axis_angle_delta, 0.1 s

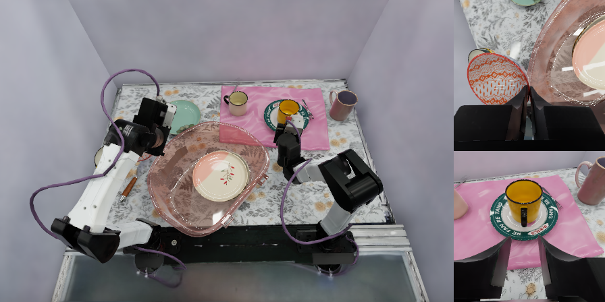R 410 -207 103, 97 -21 -15, -22 -98 1, 42. L 247 261 251, 56 10 -82, -23 -94 -27, 3. Camera -183 16 952, 51 2 -86, 0 -100 -3

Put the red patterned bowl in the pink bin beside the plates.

right position: 0.0 0.0 0.0; rotation: -0.14 -0.59 -0.80 0.1; gripper: 4.2
left position: -2.6 -2.9 0.3; rotation: 0.34 0.89 0.30 3.1; gripper: 0.0
